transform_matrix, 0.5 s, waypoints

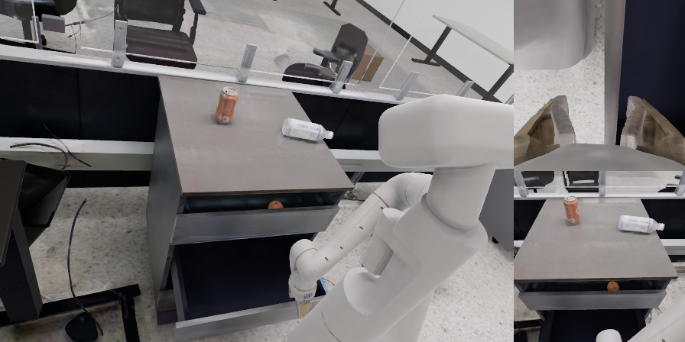R 195 -102 -347, -10 -21 -97, 99 -1 -10, 63. Camera -208 510 700, 65 -41 -64, -29 -91 29
matrix: -0.016 0.995 -0.102 0.195 0.978 -0.006 -0.211 -0.102 -0.210 -0.103 -0.972 -0.347; gripper: 0.063

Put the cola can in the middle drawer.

matrix: -0.009 0.995 -0.097 0.200 0.978 -0.012 -0.210 -0.102 -0.210 -0.097 -0.973 -0.330; gripper: 0.062
